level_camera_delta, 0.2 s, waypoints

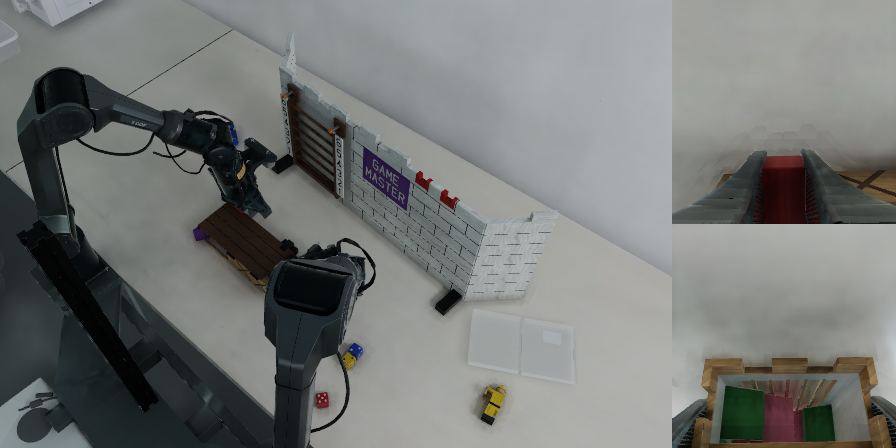R -104 979 624, -51 73 46, -67 0 -74, 84. L -189 970 785, 12 98 14, 72 1 -69, 20. Camera 1010, -1 79 61, 100 1 0

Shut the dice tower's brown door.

R500500500500500500459 L499503499499500500496
